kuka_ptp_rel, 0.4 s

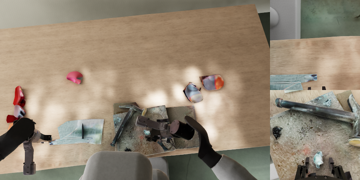R joints 0 50 -33 -123 2 50 45, 279 -103 54, 15 47 -87, 95 -30 0, 46. L joints -97 92 127 -115 52 -50 -44, 249 390 67, 0 0 -100, -6 100 0, 27. Camera 55 -48 1239, 35 1 -94, -3 -100 -2

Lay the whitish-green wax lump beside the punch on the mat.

R: PTP_REL {A1 0.28, A2 -0.63, A3 -0.73, A4 0.58, A5 -0.43, A6 0.08, A7 -0.32}
R: GRIP(2.0)
L: GRIP(27.6)
